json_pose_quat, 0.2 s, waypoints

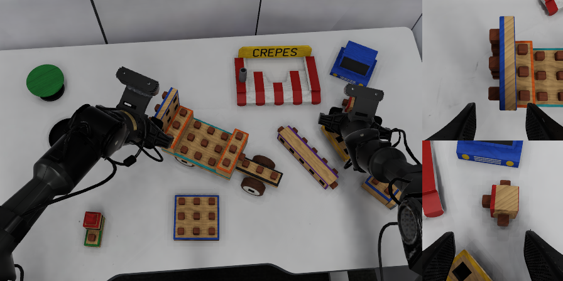R 448 -345 67, 66 -20 -72, -31 -95 -2, 57. L 394 86 190, 46 -20 -87, -47 -88 -4, 40. Camera 24 -13 940, 40 -2 -92, -6 -100 0
{"right": {"position": [0.448, -0.345, 0.067], "rotation": [0.052, 0.916, -0.149, 0.370], "gripper": 0.057}, "left": {"position": [0.394, 0.086, 0.190], "rotation": [0.043, 0.936, -0.237, 0.256], "gripper": 0.040}}

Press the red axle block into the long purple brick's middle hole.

{"right": {"position": [0.456, -0.354, 0.059], "rotation": [0.066, 0.910, -0.171, 0.373], "gripper": 0.058}, "left": {"gripper": 0.041}}
